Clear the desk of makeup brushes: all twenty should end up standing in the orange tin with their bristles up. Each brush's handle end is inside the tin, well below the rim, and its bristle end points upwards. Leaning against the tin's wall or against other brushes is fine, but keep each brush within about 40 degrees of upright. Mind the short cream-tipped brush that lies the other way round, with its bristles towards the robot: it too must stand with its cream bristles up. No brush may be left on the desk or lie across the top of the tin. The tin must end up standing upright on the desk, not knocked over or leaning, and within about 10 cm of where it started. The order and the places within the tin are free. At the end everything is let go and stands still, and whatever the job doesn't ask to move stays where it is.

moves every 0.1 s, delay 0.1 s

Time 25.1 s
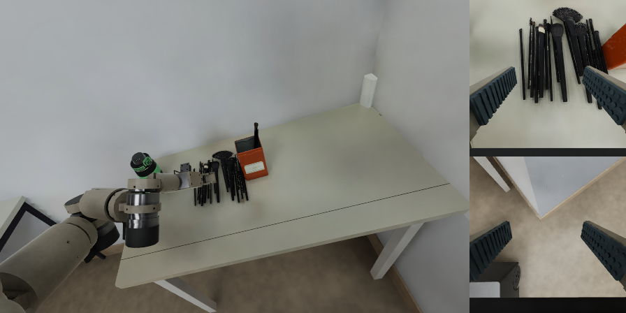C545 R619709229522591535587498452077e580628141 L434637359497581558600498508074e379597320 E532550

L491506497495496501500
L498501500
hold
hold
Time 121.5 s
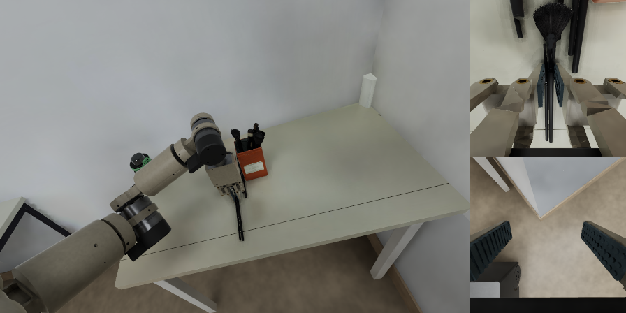C544 R619710229522591535587498451077e579629142 L462655353500600500600500510011e411598322 E532550

L500477498500500500489
L501457500506501500490
L500442502512503500490
L501440504517504500490
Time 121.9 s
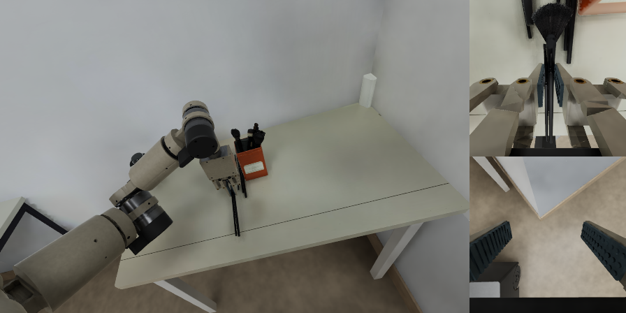C544 R619710229522591535587498451077e579629142 L462642352499600506600500509011e413594324 E532550

L501441505520505500490e501475513
L501442506522506500490e499470515
L499441508523506500490
L504444510524508498490
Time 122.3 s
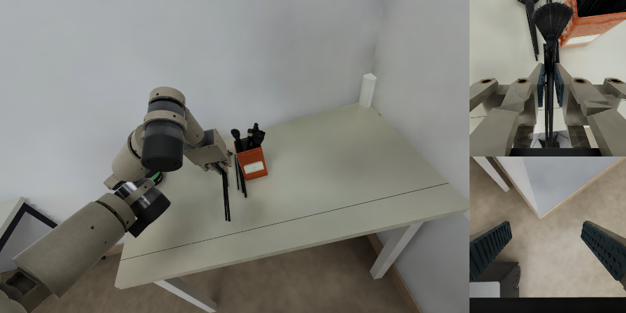C544 R619710229522591535587498451077e579629142 L462616354501593536600499501011e414585329 E532550

L507448513526509496490
L510454518528512495490e481477512
L514460521530514494490e469482512
L514468526531515493490
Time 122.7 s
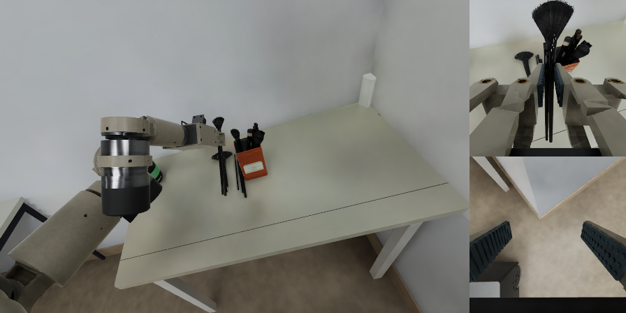C544 R619710229522591535587498451077e579629142 L466594361516570569598495483011e409578333 E532550

L518476527531517492490
L518483528530518492490
L518489528529518492490
L511495521522512495490e442511485
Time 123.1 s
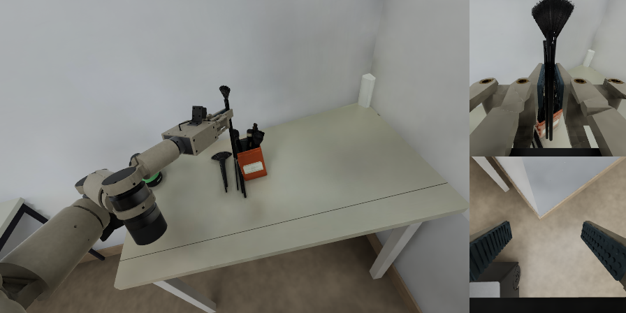C544 R619710229522591535587498451077e579629142 L476582373545527585589496454011e390588330 E532550

L506499514514507497490e464501490
L503498508507504498490
L499502503
hold
